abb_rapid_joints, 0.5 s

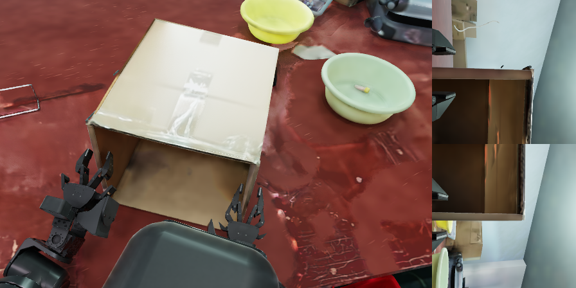R joints -16 -28 63 -102 -10 -17 -60, 469 -37 202, 93 6 36, 7 -100 -1, 36. L joints 27 32 0 -109 24 -30 15, 448 347 201, 93 6 35, 5 -100 2, 44. Camera -14 -24 910, 64 11 -76, 27 -96 9
T_ROB_R: MoveAbsJ [-15.6,-27.8,62.5,-102.1,-9.9,-17.2,-60.3], vmax, fine, tool0;
T_ROB_R: g_MoveTo 35.6;
T_ROB_L: MoveAbsJ [27.2,31.7,-0.5,-109.3,23.9,-29.8,14.9], vmax, fine, tool0;
T_ROB_L: g_MoveTo 44.4;

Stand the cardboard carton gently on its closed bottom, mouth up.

T_ROB_R: MoveAbsJ [-16.6,-26.9,62.1,-100.3,-10.7,-17.8,-59.5], vmax, fine, tool0;
T_ROB_R: g_MoveTo 35.2;
T_ROB_L: MoveAbsJ [24.3,31.5,-1.3,-107.5,24.3,-29.1,14.4], vmax, fine, tool0;
T_ROB_L: g_MoveTo 43.9;
